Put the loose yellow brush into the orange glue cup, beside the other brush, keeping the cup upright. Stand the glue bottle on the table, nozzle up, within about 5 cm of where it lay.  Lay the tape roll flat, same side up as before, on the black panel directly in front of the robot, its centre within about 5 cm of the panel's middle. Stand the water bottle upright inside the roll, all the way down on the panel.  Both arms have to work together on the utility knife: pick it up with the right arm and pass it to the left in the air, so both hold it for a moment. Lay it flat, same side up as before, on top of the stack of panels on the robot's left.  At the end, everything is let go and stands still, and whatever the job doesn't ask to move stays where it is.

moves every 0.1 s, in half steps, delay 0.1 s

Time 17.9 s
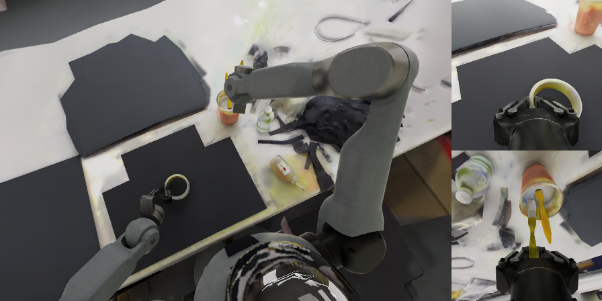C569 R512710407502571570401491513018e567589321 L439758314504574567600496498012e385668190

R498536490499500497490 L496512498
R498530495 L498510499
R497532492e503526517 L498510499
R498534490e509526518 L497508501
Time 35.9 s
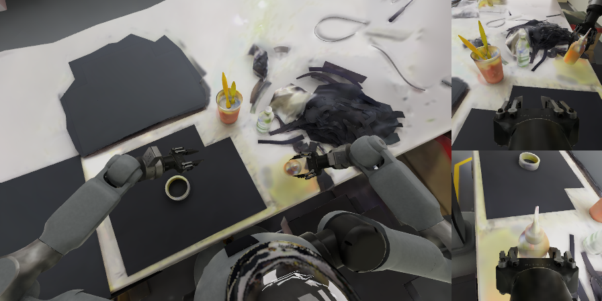C569 R563741325443582508492485599062e649671237 L478723330567565537552495415040e382649224

R503500499476526513490 L487476463500514500500
R503514499481520511490 L486480469501510503500
R501526498488514507490 L491486478501508503500
R498528499490510506490e502500505 L496490480500508500500
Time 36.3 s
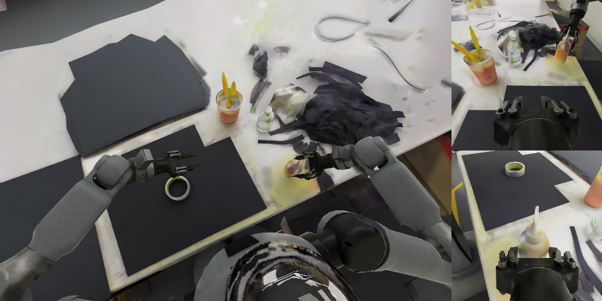C569 R564744325439579506507498600062e648672236 L476719324569565532545496411040e381647220

R496522498491508505490e501500507 L496492485
R498512499 L493498492
R497508501 L496498494
R497508501 L500498491500504500500
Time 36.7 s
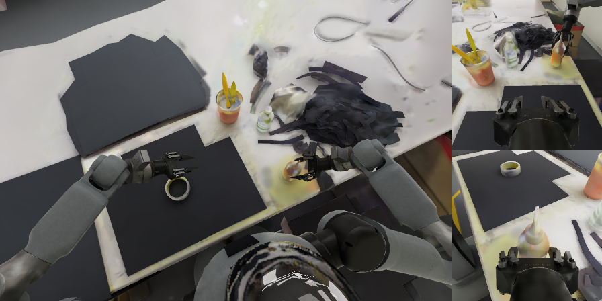C569 R564748325438578505511502599062e648672237 L475718322570565531543496410040e381646218

R496510498 L500498491
R497510501 L496498494
R497510501 L495498496
R497510501 L496498494
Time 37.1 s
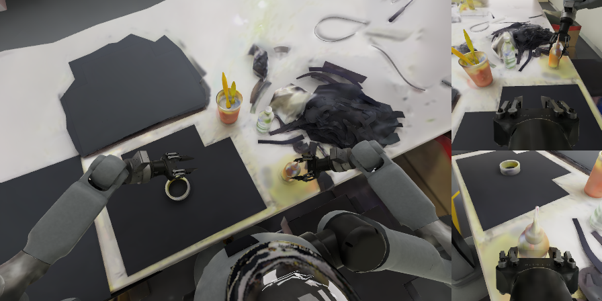C569 R565750325438578505511503599062e648673237 L475717321570565530542496409040e380646218

R497506501 L499498493500502500500
R497504501 L501500494
hold
R501504498
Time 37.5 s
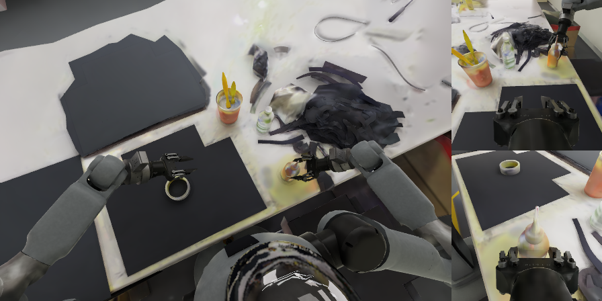C569 R564750325437578505510502599062e648673237 L475717320570565529541496409040e380646217

R501504498
R501504498
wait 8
R501502498500500500523
R501502498500500500523
R501502498500500500520
R499496502502500501507
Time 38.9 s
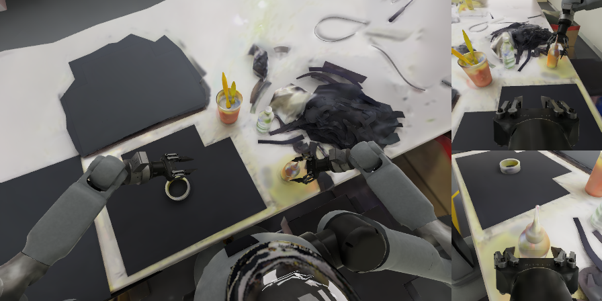C569 R564751325438578505511502599083e648673237 L475717320570565529541496409040e380646217

hold
hold
hold
R509488500
R521478499
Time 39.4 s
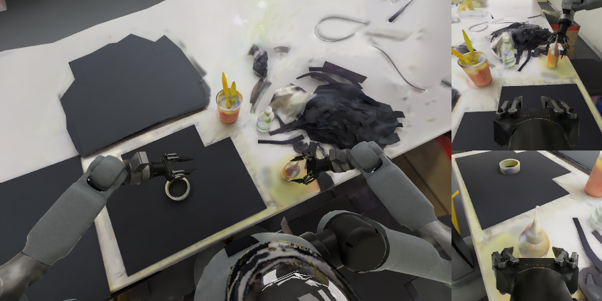C569 R565750325437578505510502599083e648673236 L475717320570565529541496409040e380646217

R535464497500500500507
R544454497500500500507
R555456502500508500505
R560464505500514500500
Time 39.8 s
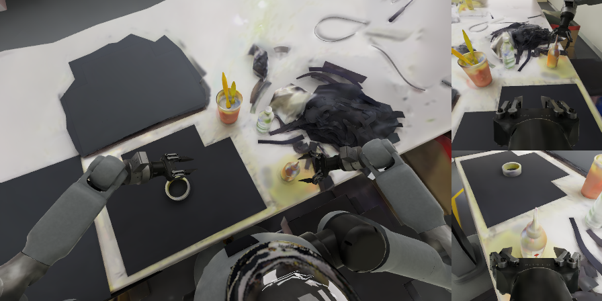C569 R573742324437578506511502599089e647671231 L475717320570565529541496409040e380646217

R565482507498526499495e494476453
R567492513497534496495e490474446
R567504508495538496489
R561506512499540497491
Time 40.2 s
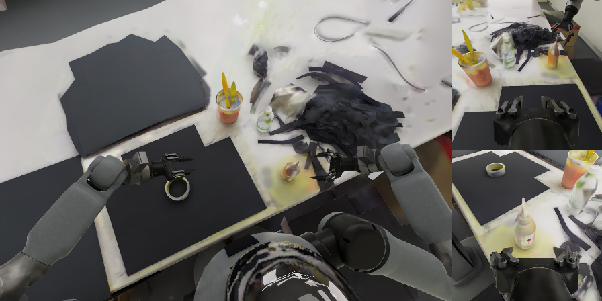C569 R587740327441579518533503595083e645668222 L475717320570565529541496409040e380646217

R556508512498540499487
R556508512498538499491
R557506515499538497487
R558506513499540497491
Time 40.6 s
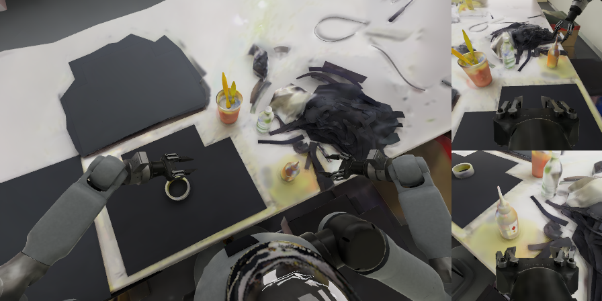C569 R599742330450580533558503582069e639670212 L475717320570565529541496409040e380646217

R556506512498538499487
R554506513498538499491
R556508518499538497487
R549510517501536498491e483506481
